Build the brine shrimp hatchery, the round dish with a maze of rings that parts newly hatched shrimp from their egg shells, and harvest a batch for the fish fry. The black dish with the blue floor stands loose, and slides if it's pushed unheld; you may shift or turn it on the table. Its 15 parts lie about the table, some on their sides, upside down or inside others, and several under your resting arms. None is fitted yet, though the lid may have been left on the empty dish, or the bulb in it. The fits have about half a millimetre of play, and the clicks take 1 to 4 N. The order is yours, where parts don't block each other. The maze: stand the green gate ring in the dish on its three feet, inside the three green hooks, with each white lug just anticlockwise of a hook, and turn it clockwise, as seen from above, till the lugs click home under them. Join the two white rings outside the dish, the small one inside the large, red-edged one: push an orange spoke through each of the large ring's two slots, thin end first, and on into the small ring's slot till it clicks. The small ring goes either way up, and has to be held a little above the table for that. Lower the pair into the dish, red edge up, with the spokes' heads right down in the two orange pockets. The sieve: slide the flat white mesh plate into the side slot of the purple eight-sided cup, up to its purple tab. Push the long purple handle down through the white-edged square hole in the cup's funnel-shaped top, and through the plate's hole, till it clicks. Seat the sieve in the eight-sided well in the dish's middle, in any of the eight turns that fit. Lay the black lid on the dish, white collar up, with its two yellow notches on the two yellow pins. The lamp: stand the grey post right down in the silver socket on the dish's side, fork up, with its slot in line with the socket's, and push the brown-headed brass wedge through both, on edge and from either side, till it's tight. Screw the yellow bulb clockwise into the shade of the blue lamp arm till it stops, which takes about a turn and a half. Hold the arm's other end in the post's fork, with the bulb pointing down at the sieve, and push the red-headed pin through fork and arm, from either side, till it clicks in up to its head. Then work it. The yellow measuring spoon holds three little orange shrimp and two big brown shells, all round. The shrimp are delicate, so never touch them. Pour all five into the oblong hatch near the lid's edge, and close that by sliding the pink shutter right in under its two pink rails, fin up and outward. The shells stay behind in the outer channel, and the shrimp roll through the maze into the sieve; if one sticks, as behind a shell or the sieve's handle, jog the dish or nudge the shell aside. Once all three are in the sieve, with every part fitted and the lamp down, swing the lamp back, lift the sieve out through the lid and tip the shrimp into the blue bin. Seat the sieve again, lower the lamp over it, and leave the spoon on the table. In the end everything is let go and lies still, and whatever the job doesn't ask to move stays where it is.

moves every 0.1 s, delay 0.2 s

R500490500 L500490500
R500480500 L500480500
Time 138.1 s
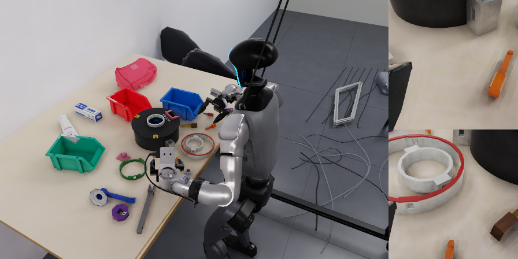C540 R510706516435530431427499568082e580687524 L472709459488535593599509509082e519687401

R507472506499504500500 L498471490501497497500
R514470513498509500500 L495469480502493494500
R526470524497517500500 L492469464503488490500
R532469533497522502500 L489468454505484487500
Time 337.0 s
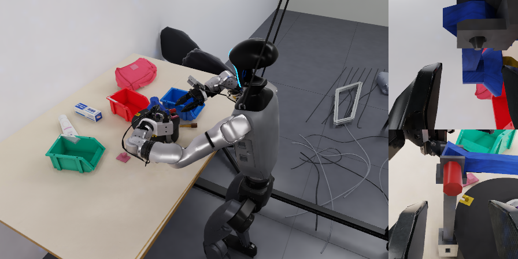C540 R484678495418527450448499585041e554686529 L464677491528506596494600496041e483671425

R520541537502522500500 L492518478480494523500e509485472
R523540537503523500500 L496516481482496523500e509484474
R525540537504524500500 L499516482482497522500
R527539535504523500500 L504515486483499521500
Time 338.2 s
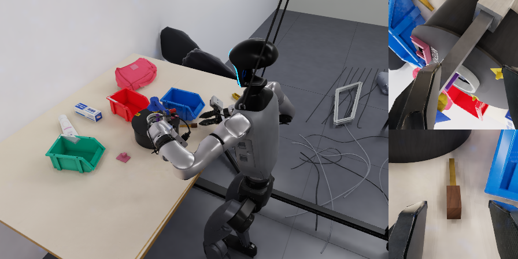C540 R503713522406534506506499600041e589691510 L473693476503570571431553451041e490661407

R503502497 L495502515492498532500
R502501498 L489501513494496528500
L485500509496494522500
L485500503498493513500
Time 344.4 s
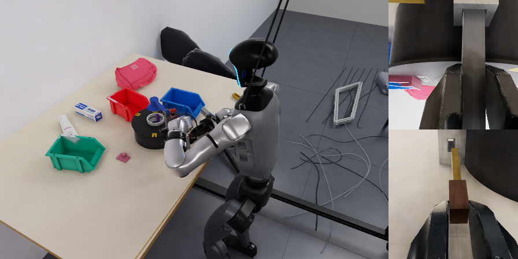C540 R494716499416520450449500586012e576695515 L472702487463572559415499447014e485672418

R494502496
R493502495
R496502497
R499502498
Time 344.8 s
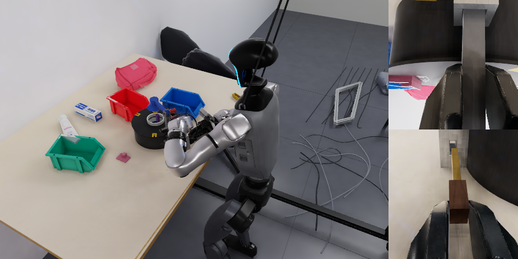C540 R492716498416519449448500585012e575696515 L472702487463572559415499447014e485672418

hold
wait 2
R498500498
R496499497
R495499496
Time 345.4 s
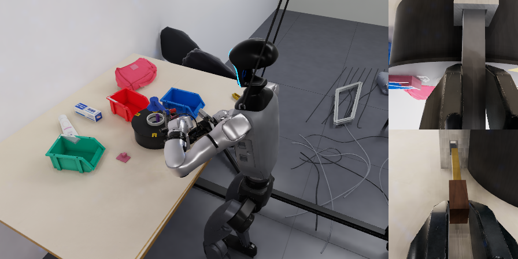C540 R491717498416519449448500585012e574697514 L472702487463572559415499447014e485672418

R495499496
R496499497
R496499497
R496499497
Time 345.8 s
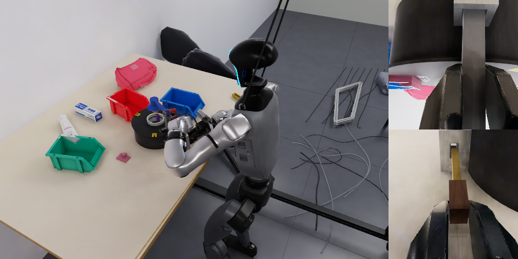C540 R490716497416519449448500585012e572697514 L472702487463572559415499447014e485672418

R496500497
R498500498
hold
hold
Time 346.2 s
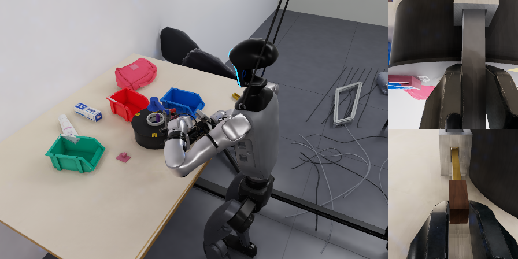C540 R489716496416519448448500585012e571697514 L472702487463572559415499447014e485672418

hold
R495499497
R491498494
R489499493
R489500493
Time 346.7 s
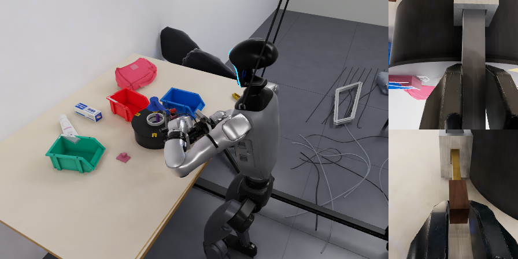C540 R488716495416519448447500585012e571698514 L472702487463572559415499447014e485672418

R489500493
R489500492
R489499493
R490499494
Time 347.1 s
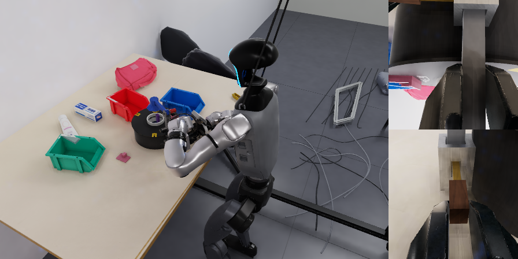C540 R484716493417519448447500585012e567699513 L472702487463572559415499447014e485672418

R492499494
R493499495
R492499495
R491499494
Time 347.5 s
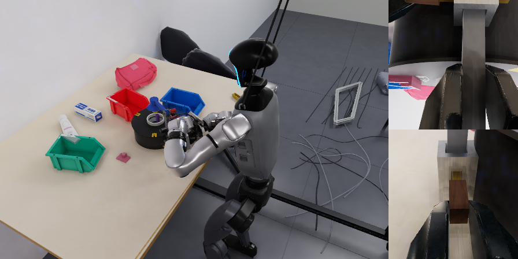C540 R481716491417520448447500585012e564699513 L472702487463572558415499447014e485672418

R492499494
R494499495 L503500502
R496499496 L504500503
R496499497 L504500503
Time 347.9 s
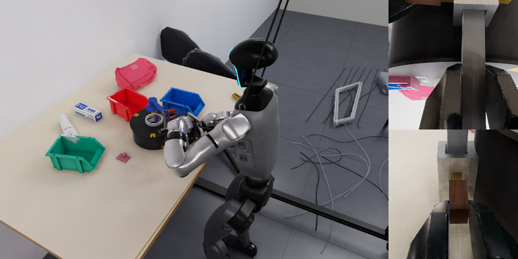C540 R479716490417520448447500585012e563699513 L470702486461572557416498445014e485671418

R496499498 L504500503
R496499497 L504500503
R496499497 L504500503
R496498497 L504500503
R497499497 L504500503
R497498497 L504500503501502499490
R496498497 L504500503501502499490
R497499497 L504500503501503499490
R497499497 L504500503501502499490
R497498497 L504500503
R500499500 L501500500501501500490
R504500502 L497499498500499501490
R504500502500500500514 L497499499500500501517
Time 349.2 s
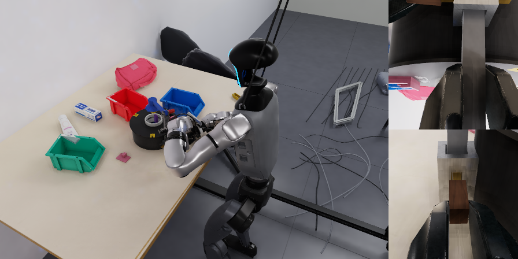C540 R479716490417520448447500585012e562699512 L470702486461572557416498445014e485671418

R504500501500500500507 L497499499500500500517
R503500502 L495498499501499501513
R502499501 L492493500502498502500
R506493503 L496482497503499502512
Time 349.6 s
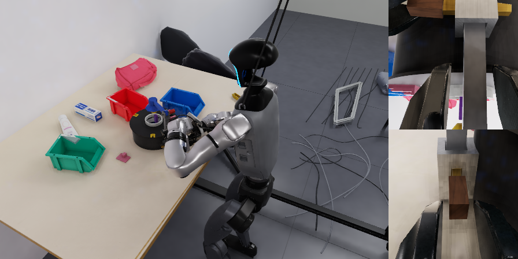C540 R480716491416520449448500585020e563699513 L471703485463574556415498447028e486671417

R509488505 L500472494503500502512
R514487511499502499523 L504470492505497498507
R517489516498505499523 L505475491506494494500
R521494523498509497514 L504485489509487487500
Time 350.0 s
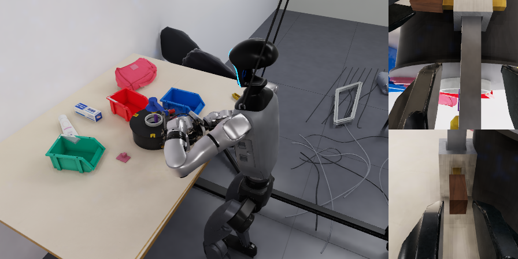C540 R482715492416521449448499585024e566698514 L472700483465574557415500448041e486669415

R521497527498513496500 L503492488511482481500
R524498533498517495500 L498495489513478479500
R527498538499519494500 L493494491514476480500
R530498542499520494500 L488494493515475481500
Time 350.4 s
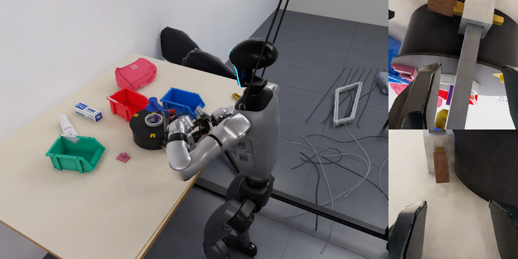C540 R490714500412525459458503591042e575696514 L476698478471577557425519437041e489666409

R531498542499521494500 L484494494515475481500
R529498539499520495500 L481494495516475482500
R526497536500518495500 L479494495516474483500
R527498535500517495500 L478495496517474484500
